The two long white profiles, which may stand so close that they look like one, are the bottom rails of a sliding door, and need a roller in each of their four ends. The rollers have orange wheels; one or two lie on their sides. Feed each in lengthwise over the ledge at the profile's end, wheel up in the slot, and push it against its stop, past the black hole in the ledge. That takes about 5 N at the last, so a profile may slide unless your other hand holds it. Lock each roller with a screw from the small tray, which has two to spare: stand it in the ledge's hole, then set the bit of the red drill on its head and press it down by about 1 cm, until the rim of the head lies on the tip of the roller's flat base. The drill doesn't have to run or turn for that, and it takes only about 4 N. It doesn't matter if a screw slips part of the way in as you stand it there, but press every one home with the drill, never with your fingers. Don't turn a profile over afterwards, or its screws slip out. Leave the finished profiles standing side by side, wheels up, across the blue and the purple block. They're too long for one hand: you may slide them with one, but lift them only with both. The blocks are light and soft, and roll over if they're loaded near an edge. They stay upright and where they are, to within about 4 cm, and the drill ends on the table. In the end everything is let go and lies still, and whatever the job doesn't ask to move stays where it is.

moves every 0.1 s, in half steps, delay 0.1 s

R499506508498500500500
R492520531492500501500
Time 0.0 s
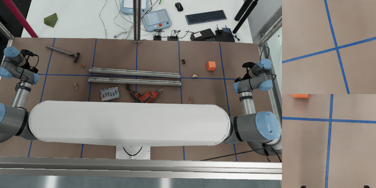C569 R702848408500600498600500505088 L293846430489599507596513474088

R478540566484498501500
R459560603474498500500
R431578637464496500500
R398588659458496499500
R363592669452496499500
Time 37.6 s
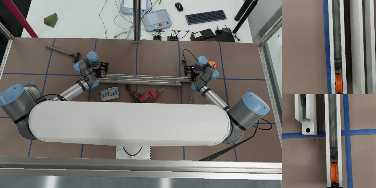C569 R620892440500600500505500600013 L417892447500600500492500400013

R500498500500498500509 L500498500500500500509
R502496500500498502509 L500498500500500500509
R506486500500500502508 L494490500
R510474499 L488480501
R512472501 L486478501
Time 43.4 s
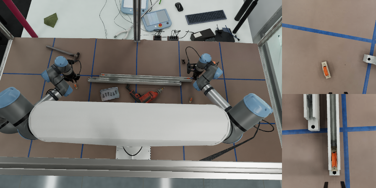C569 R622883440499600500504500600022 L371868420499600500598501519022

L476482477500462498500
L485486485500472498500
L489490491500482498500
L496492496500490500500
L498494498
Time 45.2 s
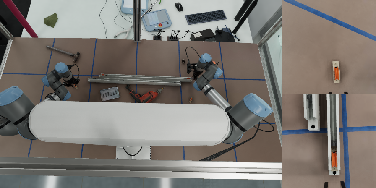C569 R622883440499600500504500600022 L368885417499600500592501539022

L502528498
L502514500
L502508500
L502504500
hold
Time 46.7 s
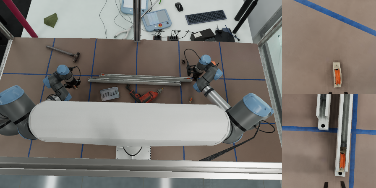C569 R622883436500600500491500600022 L368890417500600500592500539022

R492492404500414500500
R492490412500422500500
R493490430500438500500
R495492454500458500500
R498496472500476500500
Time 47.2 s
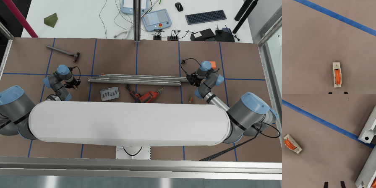C569 R621882423500600500453500588022 L368890417500600500592500539022

R499498486500486500500
R499500492500494500500
hold
hold
hold
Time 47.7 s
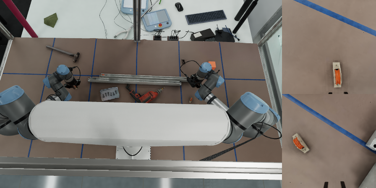C569 R621882420500600500446500584022 L368890417500600500592500539022

R499504490500492500500
R498516468500472500500
R494530440500444498500
R492542410500418498500
R491548392500402500500
R491546390500400500500
R492536406500416500500
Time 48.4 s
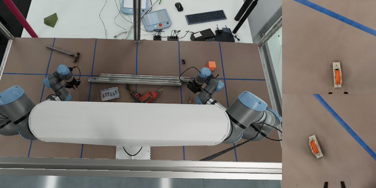C569 R620886411500600500423500564022 L368890417500600500592500539022

R494524434500442500500
R497514460500464500500
R499506480500482500500
R499502490500490500500
R500500496
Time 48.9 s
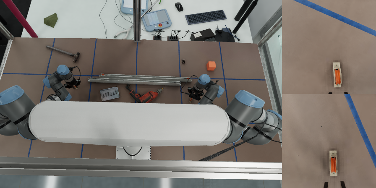C569 R619890401500600500408500539022 L368890417500600500592500539022

hold
hold
hold
hold
R500508500500500500506 L500508500500498500506
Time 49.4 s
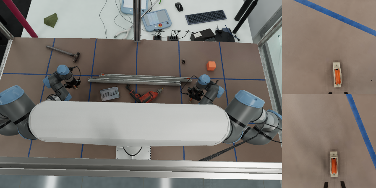C569 R619890401500600500407500537022 L368890417500600500592500539022

R500514500500502500506 L502514500500494500506
R500518500500502500506 L502518500500492500506
R502522500500502500506 L504522500500490500505
R500522500 L504522502500492500500
R500520500 L504522502500492500500
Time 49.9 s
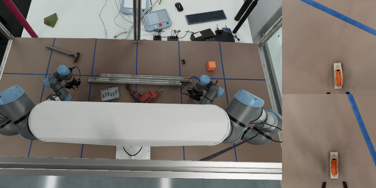C569 R619891401500600500407500538028 L368892417500600500591500541028

R500516500 L504518502500494500500
R500516500 L504516500
R500514500 L504514500
R500514500 L504514500
R498514502 L504514500
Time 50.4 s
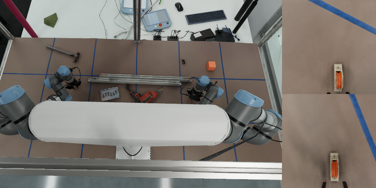C569 R619894401500600500407500538028 L368894417500600500590500544028

R498512502 L502514500
R498512502 L502512500
R500510500 L502510500
R500510500 L502510500
R500510500 L502510500
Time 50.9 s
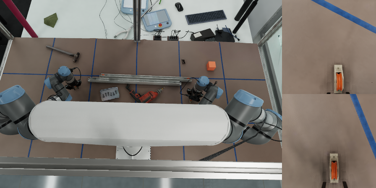C569 R619895401500600500407500538028 L368896417500600500590500544028

R500510500 L502510500
R500510502 L502510500
R500510502 L502510500
R500510502 L502510498
R500510502 L502508498
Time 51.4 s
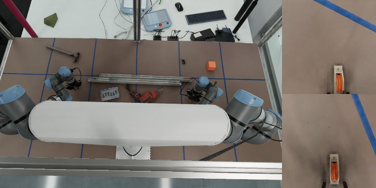C569 R619897401500600500407500538028 L368897417500600500590500544028

R500508500 L502508498
R500508500 L502508500
R500506500 L502506500
R500504502 L502504500
hold
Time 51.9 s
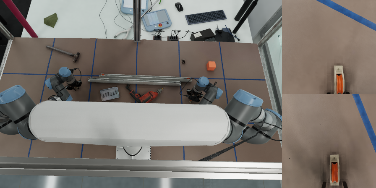C569 R619898401500600500407500538028 L368898417500600500590500544028

hold
hold
R500502500500500500472 L500500500500500500472
R500502500500500500472 L500500500500500500472
R500500500500500500472 L500500500500500500472
hold
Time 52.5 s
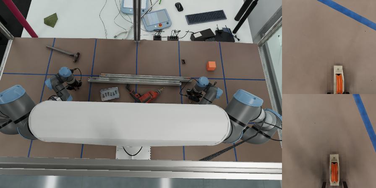C569 R619898401500600500407500538023 L369898417500600500590500544020

R500500500500500500481 L500500500500500500487
R500500500500500500487 L500500500500500500487
R496492506500508500487 L502490506500516500487
R495486512500516500487 L505480512500532500490
R493478518500522500490 L507470518500546500490
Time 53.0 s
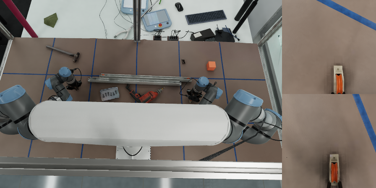C569 R619898401500600500408500538013 L369898417500600500590500543013

R491470523500526500490 L511462521500556498490
R492468525500528500490 L512458523500560498490
R492466525500530500490 L514458523500564498490
R492466525500530500490 L514458523500564500490
R490466527500532500490 L514460523500566500490
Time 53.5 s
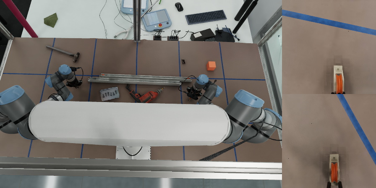C569 R618894404500600500413500550013 L370893420500600500599500516013

R490468529500532500490 L512464523500566500490
R490468529500534500490 L512468525500566500490
R490472531500536502490 L512476525500566500490
R488474531500536502490 L512480525500566500490
R488478533500538502490 L514486525500566500490
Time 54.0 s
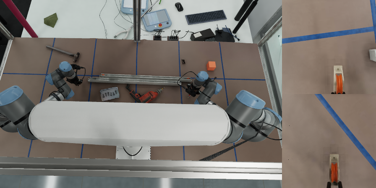C569 R616890408500600500423500564013 L372889423500600500598500481013

R488482533500540500490 L512492523500564500490
R490488533500542500490 L512496523500564500490
R490492533500544500490 L512496523500564500490
R490494535500544500490 L512498523500566500490
R490496535500544500490 L512498523500566500490
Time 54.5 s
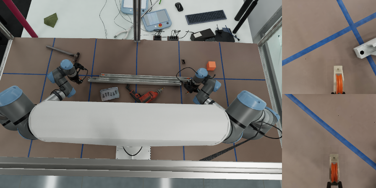C569 R614887413500600501438500578013 L374888427500600500586500449013

R490498537500544500490 L512498525500566500490
R490500537500544500490 L512498525500566500490
R490500537500544500490 L510498525500566500490
R490500535498544500490 L510498523500564500490
R492500527498534500490 L507498518500548500490
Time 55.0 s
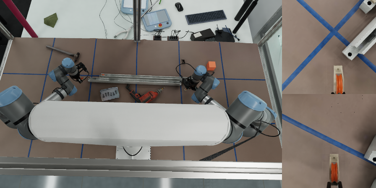C569 R613887418500600501457499590013 L376888430500600500564500423013

R492498525500532500490 L507498518500546500490
R492498525500530500490 L507498518500544500490
R493498522500526500490 L507498516500540500490
R493500522500526500490 L507500516500540500490
R495502522500526500490 L505500514500538500490
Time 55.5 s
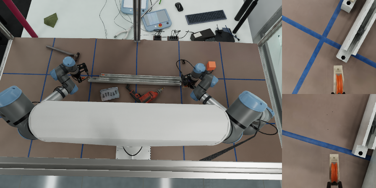C569 R611887423500600500474500597013 L378888433500600500541500409013

R495502520500526500490 L505500514500538500490
R495502518500522500490 L505500512500532500490
R497502516500520500490 L505502512500530500490
R497504514500518500490 L503502512500526500490
R497504514500518500490 L503502510500524500490
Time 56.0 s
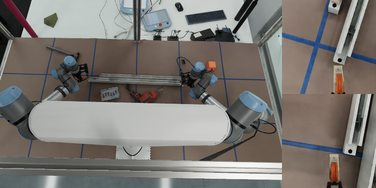C569 R610887425500600500485500599013 L379888435500600500525500403013

R497504512500516500490 L503502510500522500490
R497504512500514500490 L503502510500522498490
R497502512500512500490 L503502510500520498490
R497502510500510500490 L503500508500516498490
R499502508500510500490 L502500506500514500490
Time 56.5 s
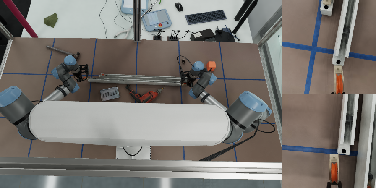C569 R610888427500600500492500600013 L379889436500600500514500401013

R499502508500510500490 L502500506500512500490
R499502508500508500490 L502502506500512500490
R499502508500508500490 L500502506500512500490
R499504508500508500490 L500504506500512500490
R499504508500508500490 L500502506500514500490
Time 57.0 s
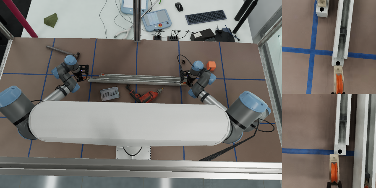C569 R610889428500600500497500600013 L380889437500600500506500400013

R499504508500508502490 L502502506500514500490
R499504508500510502490 L502502506500514500490
R499502508500510502490 L502502506500514500490
R499502508500510500490 L502504506500512500490
R498502506500506500490 L502502504500510500490
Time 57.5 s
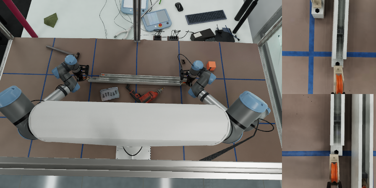C569 R609889429500600500501500600013 L380890437500600500500500400013

R498502504 L500502504500506500490
hold
hold
hold
hold
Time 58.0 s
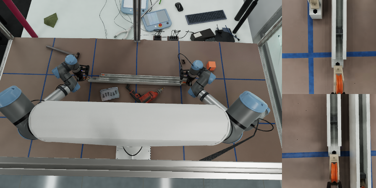C569 R609890430500600500503500600013 L380890438500600500497500400013

R498502500 L504504500
R494506500 L506506500
R490510501 L510510499
R486512501 L514512499
R482510499 L518510499
R480508499 L522508499
R478504499 L524504498
R476502500 L526502498
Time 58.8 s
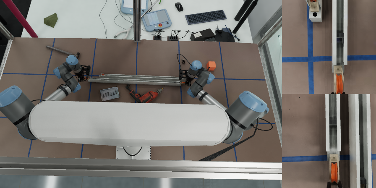C569 R607891430500600500504500600013 L382891438500600500496500400013

R472502500 L530502496
R468502500 L534502496
R464502500 L538500496
R462502500 L542500497
R464502500 L540500497
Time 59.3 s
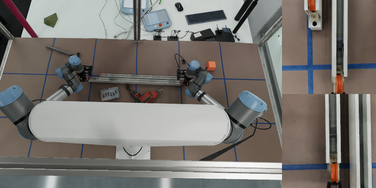C569 R603891430500600501503499600013 L386892438500600500496500400013

R464502498 L538500498
R466500498 L534500498
R468500500 L530500498
R482500499 L532498498
R492500499 L534498498
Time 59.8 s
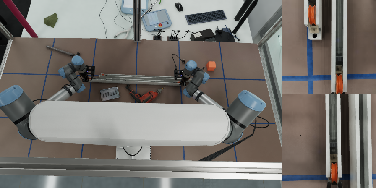C569 R598891430500600500504500600013 L391892437500600500497500400013

R508500497 L538498496
R518500497 L542498495
R528500496 L544498495
R536498498 L546498495
R538498498 L546498497
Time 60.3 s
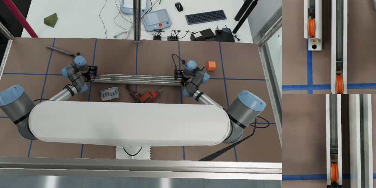C569 R599892430500600500504500600013 L397892437500600500497500400013

R540498499 L546498497
R540498499 L546498497
R540498499 L546498497
R540498497 L544500495
R540498497 L544500495
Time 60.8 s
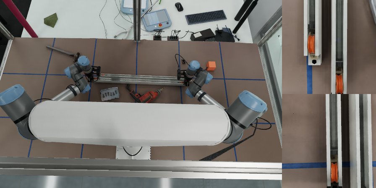C569 R605892430500600500504500600013 L403892437500600500497500400013

R530498498 L534500496
R528498498 L532500496
R526498498 L530498498
R524498498 L530498498
R524498498 L530498498
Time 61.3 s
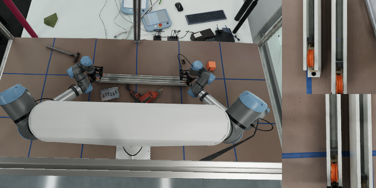C569 R610892430500600500504500600013 L408892436500600500497500400013

R522498499 L528500498
R522498499 L526500496
R520498499 L524500496
R518498499 L522500497
R516498499 L522500497
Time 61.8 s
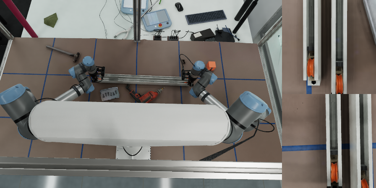C569 R613891430500600500504500600013 L411892436500600500497500400013

R514500499 L520500499
R512500499 L518498499
R512498499 L518498499
R510498499 L516498497
R508498499 L514498497
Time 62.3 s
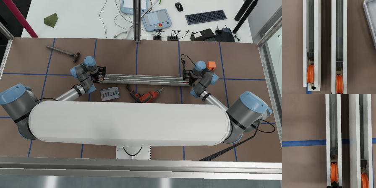C569 R615892430500600500504500600013 L413892436500600500497500400013

R508498499 L514500497
R508498499 L512500497
R508498499 L512500499
R506498500 L512500499
R506500500 L512500499
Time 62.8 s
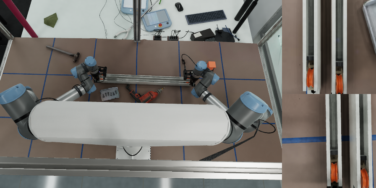C569 R617891430500600500504500600013 L415892436500600500497500400013

R506500500 L512498497
R506500500 L512498497
R506500500 L512498497
R506500500 L512498497
R506500500 L512498499
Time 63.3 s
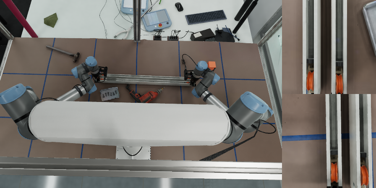C569 R618891430500600500503500600013 L416892436500600500497500400013

R504500500 L510498499
L508500499
L506500500
L504500498
L504500498
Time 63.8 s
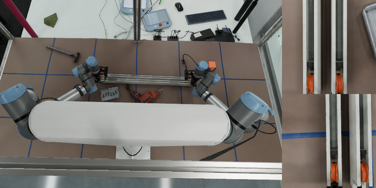C569 R619891430500600500504500600013 L417892436500600500497500400013

L504500498
L504500498
L504500498
L504498498
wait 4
R498500500500498500514 L502498500500502500514
R500500500500498500509 L500498500500502500509
R500498500500498500509 L500498500500502500509
R502496500500498500509 L498498500500500498509
R506486500500500500508 L494490500
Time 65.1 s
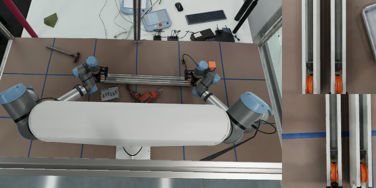C569 R619891430500600500503500600019 L417892436500600500496500400022

R512476499 L490482499
R514472499 L488480501
R518468499 L482470501
R518466499 L480464501
R518464497 L478458501
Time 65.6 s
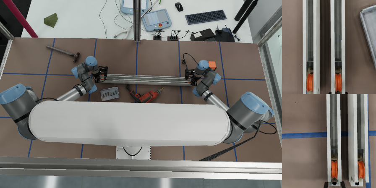C569 R619888430500600500503500600022 L417889435501600500496500400022

R518462497 L478456501
R516468497 L480462501
R514478499 L484472503
R510486499 L488482503
R508492499 L490490503
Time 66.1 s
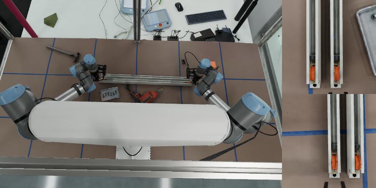C569 R621883430500600500503500600022 L415884435501600500496500400022

R508496499 L492496503
R506498500 L492498503
R506500498 L492498501
R506500498 L494500500
R504500498 L494500500
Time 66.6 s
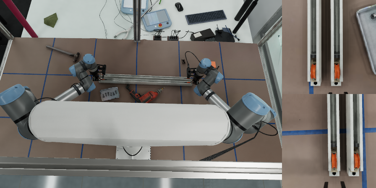C569 R622883430500600500503500600022 L415883436501600500496500400022

L496500500
L496500500
hold
hold
hold
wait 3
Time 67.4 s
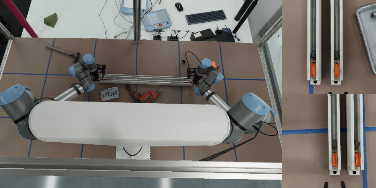C569 R622883429500600500503500600022 L414883436500600500497500400022

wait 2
L504500498502498502500
L509496491504488506500
L519492481509474509500
L530486466515458515500
L539478455521444517500
L543468447527434518500
L542462443531430516500
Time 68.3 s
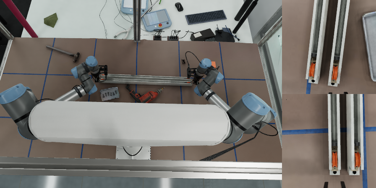C569 R622883429500600500503500600022 L417881433494600505512506401022

L539458445533432512500
L533458452533440508500
L526466462526454504500
L518476473518468503500
L511486483510482501500
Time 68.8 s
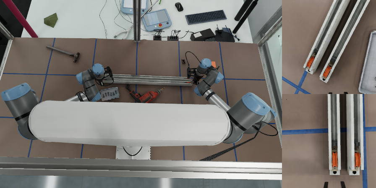C569 R622883429500600500503500600022 L422875426485597517542522412022

L505494490506490502500
L504498494
L502500496
hold
hold
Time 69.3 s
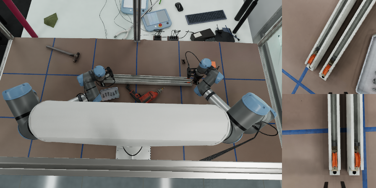C569 R622883429500600500503500600022 L423874424483596520547526416022

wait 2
L502502498
L502504498502496500500
L504510496504490500500
L506516494510484499500
L507524490514478499500
L511530485520472499500
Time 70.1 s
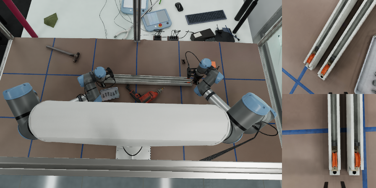C569 R622883429500600500503500600022 L424875423482596522551528419022

L513534481524466498500
L517538477528460496500
L520540475532456494500
L524542470536452492500
L528540468539450489500
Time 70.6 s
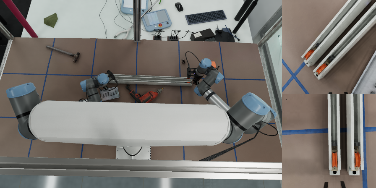C569 R622883429500600500503500600022 L426881420478593531566537435022

L530540464543448485500
L533538460547448481500
L537536458549448477500
L541530453548450471500
L543526451548450467500
